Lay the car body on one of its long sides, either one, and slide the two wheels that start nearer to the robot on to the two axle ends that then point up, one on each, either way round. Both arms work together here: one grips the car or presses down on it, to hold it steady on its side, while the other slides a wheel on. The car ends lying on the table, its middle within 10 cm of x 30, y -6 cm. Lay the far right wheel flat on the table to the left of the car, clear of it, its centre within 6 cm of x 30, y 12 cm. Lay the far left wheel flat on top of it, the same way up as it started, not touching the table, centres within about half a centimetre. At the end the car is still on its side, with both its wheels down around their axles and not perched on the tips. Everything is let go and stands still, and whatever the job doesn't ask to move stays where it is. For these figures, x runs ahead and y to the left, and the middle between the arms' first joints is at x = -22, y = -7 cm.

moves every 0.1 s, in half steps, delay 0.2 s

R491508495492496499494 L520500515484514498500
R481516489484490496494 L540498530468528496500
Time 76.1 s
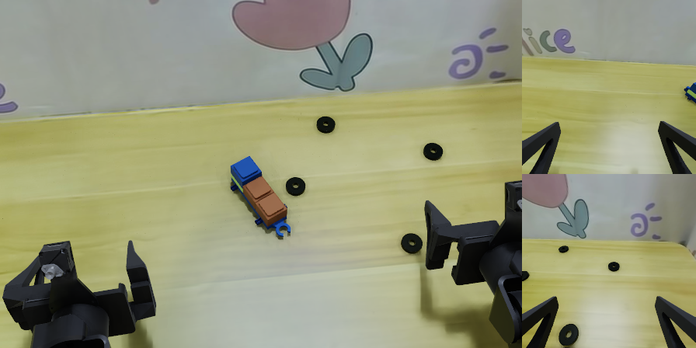C558 R562668347485532594599501515099e590670229 L450669331486533593599498516099e457670211

R472516486478484495487 L551476556465540501491
R466514485477480493490 L552474562459544504491
R465506489479480491484 L556484562454546508490
R465508487477480489489 L558490563454546512494
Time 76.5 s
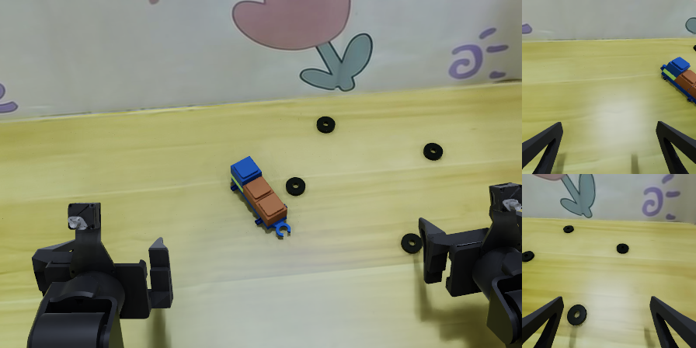C558 R558674344480547586598503521086e591670230 L460670336507558581600495495092e452668223

R465506489481480489488 L554494562455546518491
R473506492485484492494 L554498560454546522494
R480508495489488492493 L554502558456544526492
R484512498491488493500 L558502559456544528494e445364658
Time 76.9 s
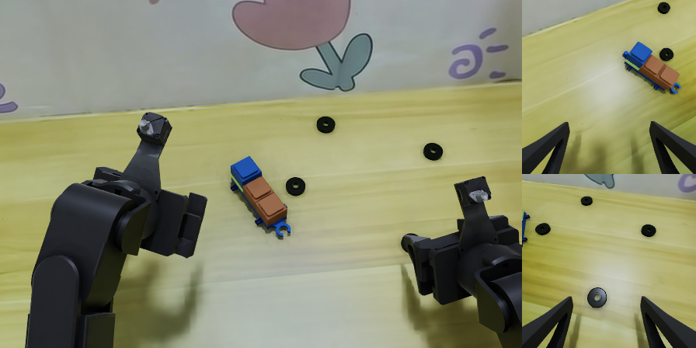C558 R552678341474563573595502532067e592670235 L474668347524583550592496461080e444658253

R490514501495492495500 L571502558457546530491e446318668
R497518506497496495500 L528510559462550555494
R497518504 L514516559465540550492
R499516504 L535522553467536546495
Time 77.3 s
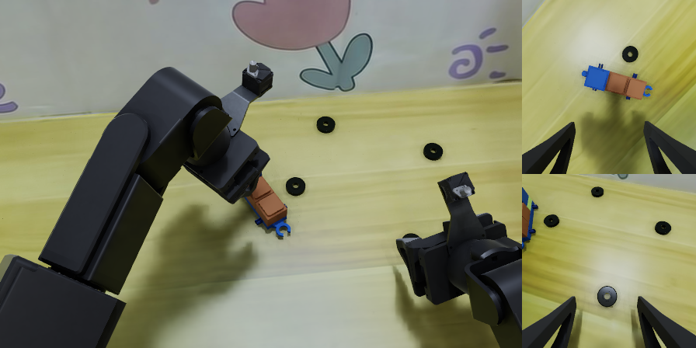C558 R549679340472567569593502537062e593669238 L490666357518597515572497431068e440633283

R499510504 L550530529478526529500
R500508502 L532534517485512518500
R500504502 L491534507493502509500e542466518
R500504502 L477528505495494505500e519476511
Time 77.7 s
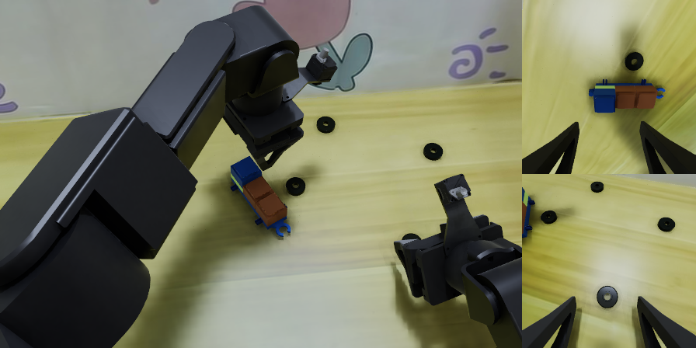C558 R549681341472568568593502537062e593669238 L498669366494600497552500415061e457608303

R500504502 L483506506501500506500
R502504500 L493498505
L499494504
L499494504
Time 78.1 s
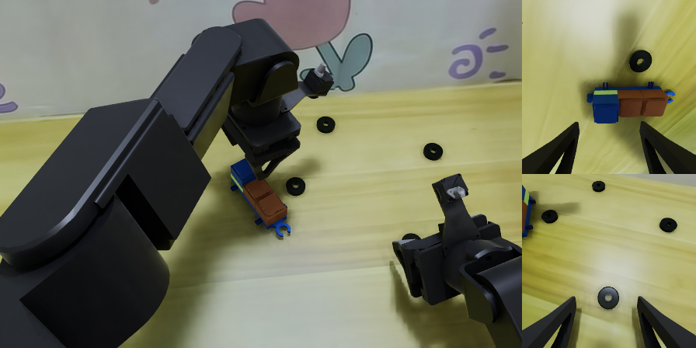C558 R549681341471568568593501538062e593669239 L496674366491599493553499415061e462605305

L499494504
L497494504
L499496504
L502496502
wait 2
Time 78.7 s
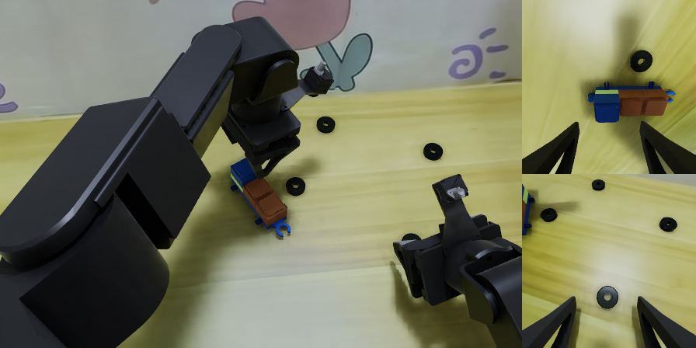C558 R549681341471568568592501538062e593669239 L496674366491599493553499415061e462605305

hold
R497510510 L502516502
R492522517 L503530505
R492528515 L504536503498496502500
R493528509 L512532500
R493524503 L510524499498500502493
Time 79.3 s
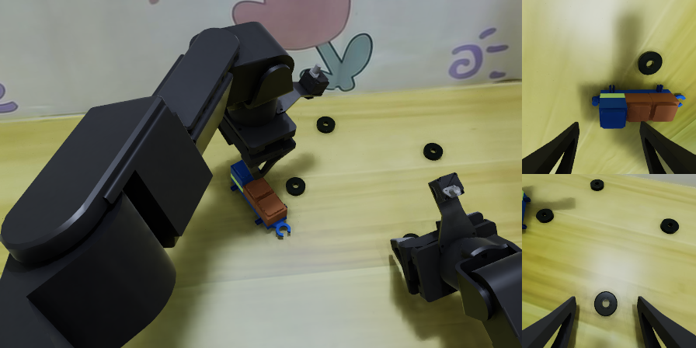C558 R548684343472567568592500538062e593669240 L495677368491599494554500416061e464605306

R494518501 L504520499498498502493
R492510499 L502512498500498502488
R492510497 L502510498500500500492
R492508497 L505508497500502500488
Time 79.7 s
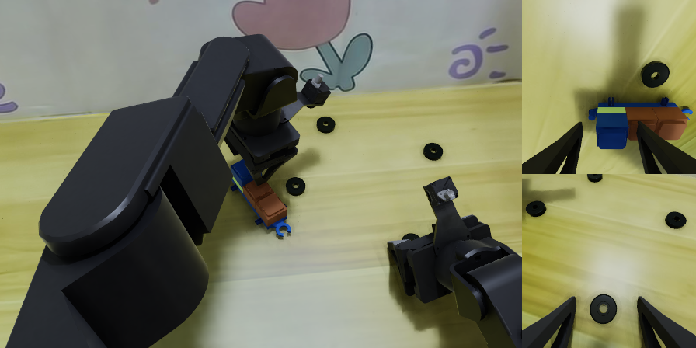C558 R548687344472568568592500538062e593669241 L496682368491599494555500416052e470604306

R494508497 L503508496498500502492
R492508497 L505506495e510496501
R494508497 L503508494
R494508497 L503506494
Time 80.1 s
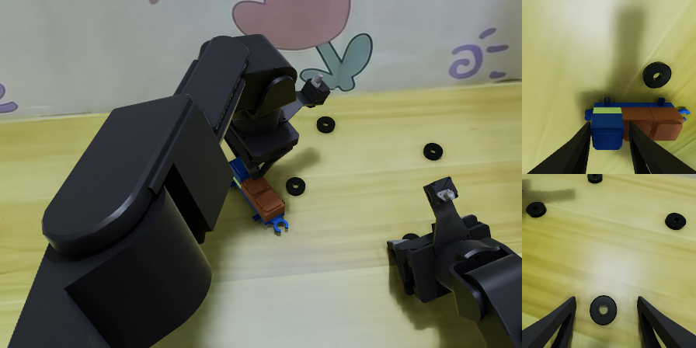C558 R548687344472567568592500538062e593669241 L496682368491599494554500416038e471604306

R494508497 L503506496
R496508497498500500460 L505504497500500498462
R496508497498500500460 L505504497500500500462
R504508499498504500460 L507506495498502498472
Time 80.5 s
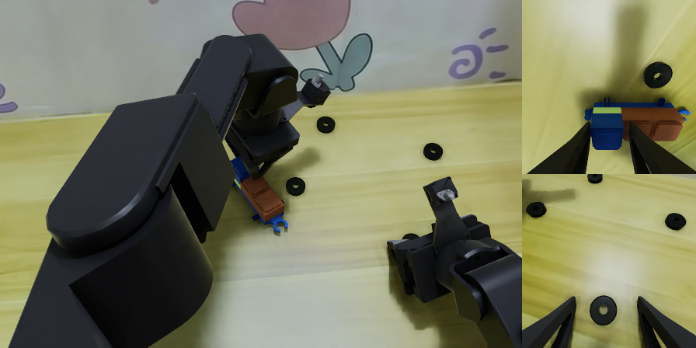C558 R548687344471567568592500539055e593669241 L496682368490599494555501416034e472603307

R510508499498504500472 L499504496498500500472
R507506497498502500475 L494504497498498500472
R505506497498500502475 L498504498
R503506496498500502475 L496504497
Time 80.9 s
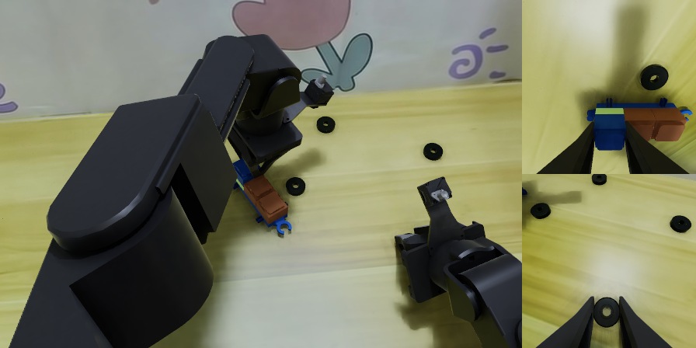C558 R547687345471567569592499539025e593669241 L497682368491599495554500416029e472603306

R503496496 L495486495502500498490
R503486496 L493468493503500494490
R490474501 L495460491516512472490
R475460505 L495456495530514456490
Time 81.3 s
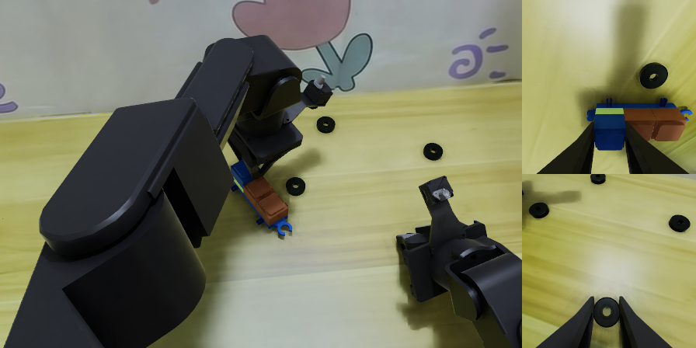C558 R547687344472568568592500539025e592669241 L496681367490599493555500417029e467605305

R446442511506498503490 L490464482534518448490
R421426517510496503490 L493474477532518448490e381528445
R387414524518484513490 L497474477530518446490e405524446
R381406530528474518490 L491474479530518448490
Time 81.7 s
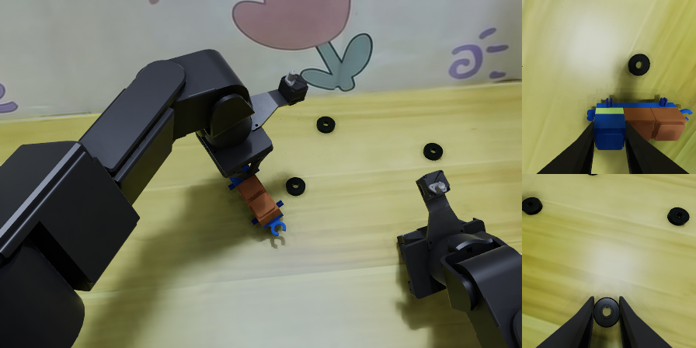C558 R546687344476573564593499536025e590669244 L494677365521597511549499413029e442612298

R387424526531466523490 L480482483527512449490
R385438524531460527490 L478488481523512449490
R394460521527458524490 L478492485522512447490
R404462521527458524490 L475494488520510446490
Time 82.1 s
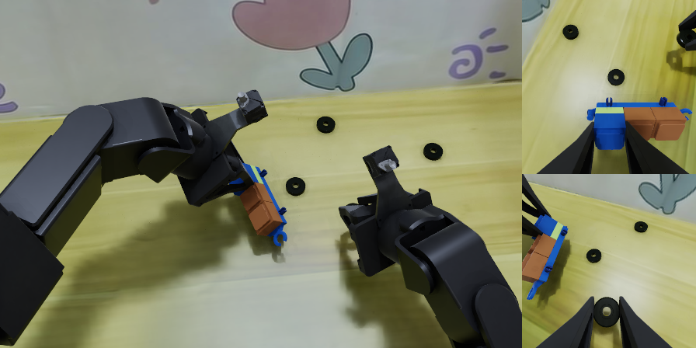C558 R525675349455558568585504553025e583669251 L495675360560576523537499407029e428618288

R429472518520468517490 L467504493515506448490
R453482516515476510490 L465510493514506447490
R468486512511484508490 L470522498510504457490
R476490511510492503490 L488534498507504467490
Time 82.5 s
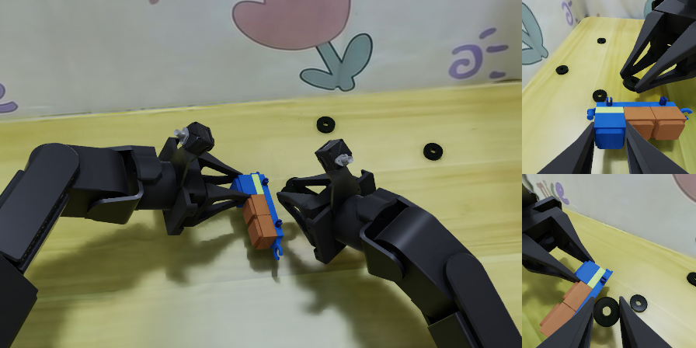C558 R506671353431539561568507573025e582667260 L493674355589539524526501403029e425622284

R479488507508494501490 L512528500503506482490
R479488505506496499490 L515522506
R479482505508496501490 L505506511
R477480503508496503490 L501506510
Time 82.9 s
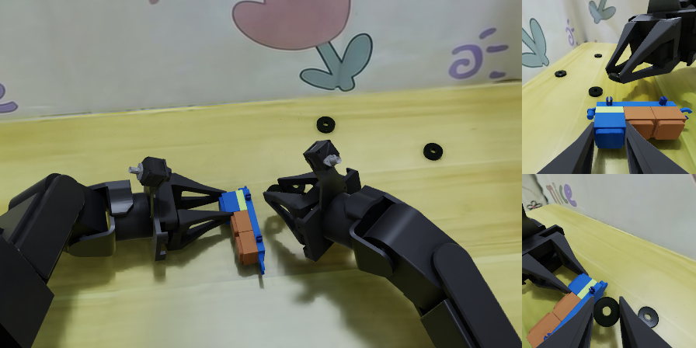C558 R503674354428537558565508575025e582666263 L490681353596517523523499403029e432623287

R477478503508496503490 L501506506
R475474503508496503490 L501504504
R476470501508496503490 L502504502
R474468500507496505490 L502502502
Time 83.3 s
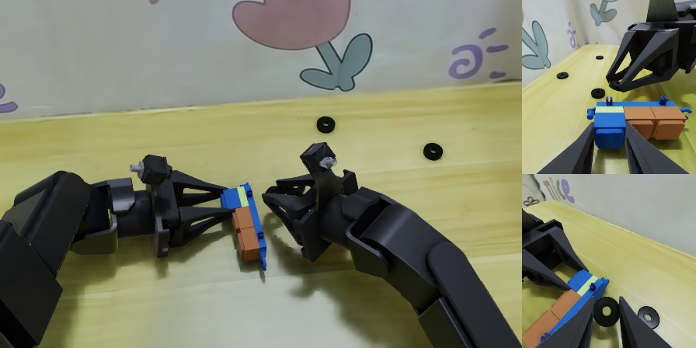C558 R503676355428538558565507575025e582665264 L490681354596516523523499403029e434623289

R474466498509496505490 L502504502
R476466499510494503490e500494514
R478466499508494503490e502494514
R484466500508496503490
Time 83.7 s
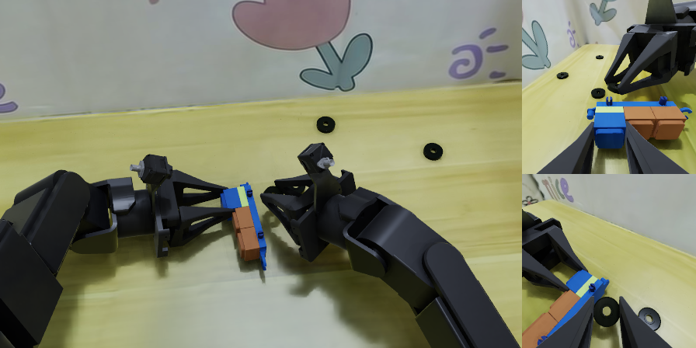C558 R502677355429538559565507575025e582665265 L490681354596517523523500403029e434623289

R488468502507498505490
R490474499506496503490
R492478499
R496480501
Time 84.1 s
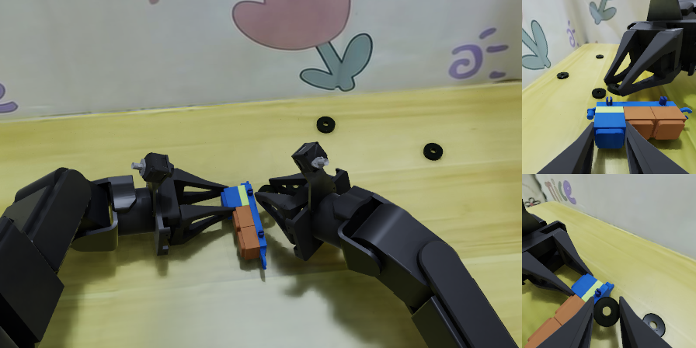C558 R500676355428537558565506576025e581665266 L490681355596518522523500403029e434622289

R498490500
hold
hold
hold
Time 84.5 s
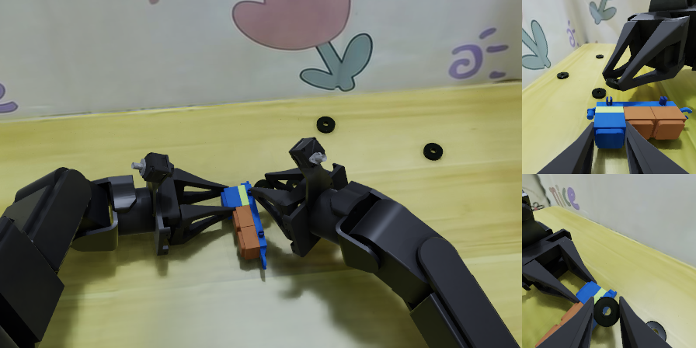C558 R499673355427535558564506577025e581665266 L490681355596518522523500403029e434622289

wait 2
R496502499
R490506499
R492506499
R492510501
R492512503
R492514503
R492516503
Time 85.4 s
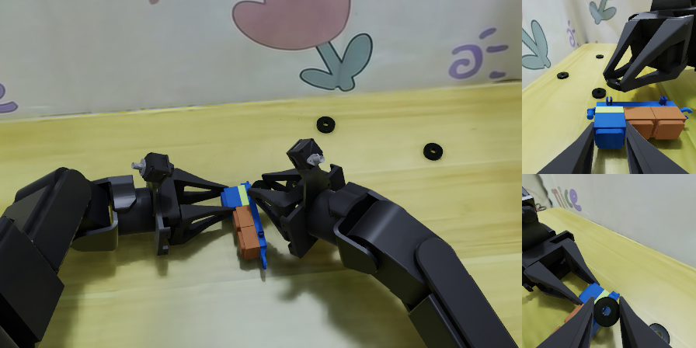C558 R498672355426534558563505577025e581665266 L490681355596518522523500403029e434622289

R492516501
R492514501
R492512501
R492512501
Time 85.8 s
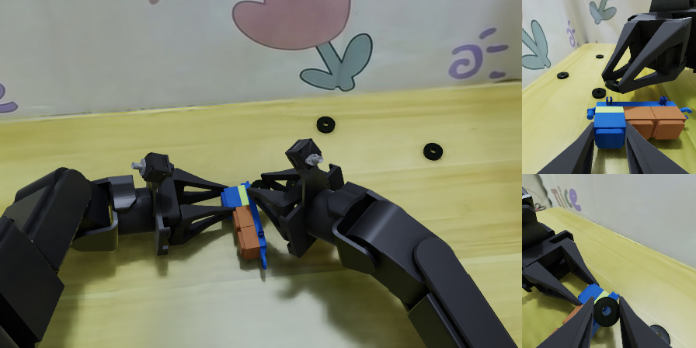C558 R498673355426534558563505577025e581664267 L490681355596518522523500403029e434622289

R492506499
R494502499
hold
hold
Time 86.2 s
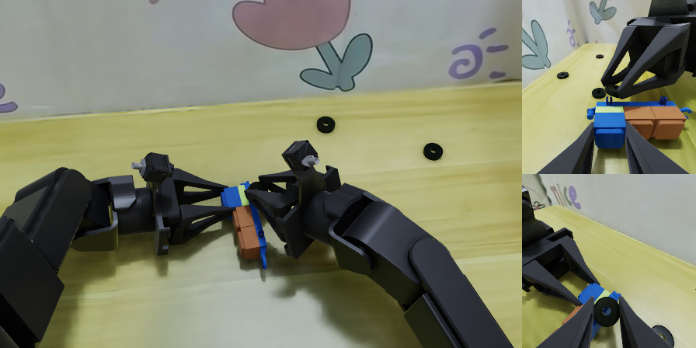C558 R497674355426535558563505577025e580665267 L490681355596518522523500403029e434622289

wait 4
R496504501
R493506503
R492506501
R494504501
R495506503
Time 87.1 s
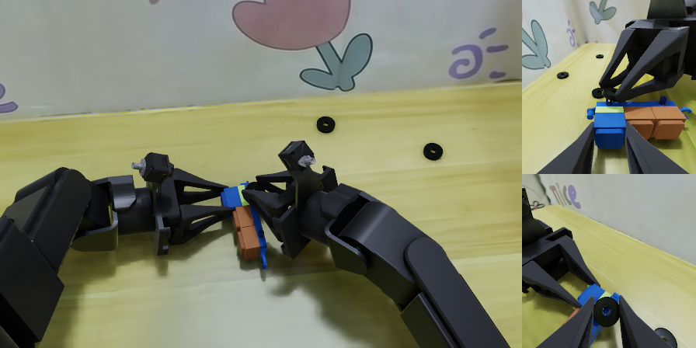C558 R496675356427535558563505577025e579664267 L490681355596518522523500403029e434622289

R495506503
R496508501
R498510502
R500506500
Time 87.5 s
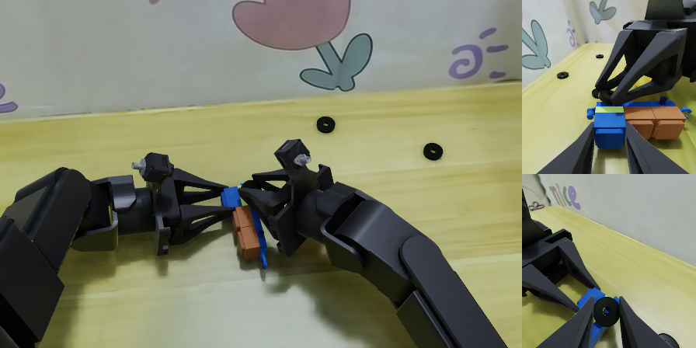C558 R495675357426535558563505577025e579664268 L490681355596518522523500403029e434622289

R500504500
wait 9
R500506498490500488490
R500508498479500475490
R500506498475500474490
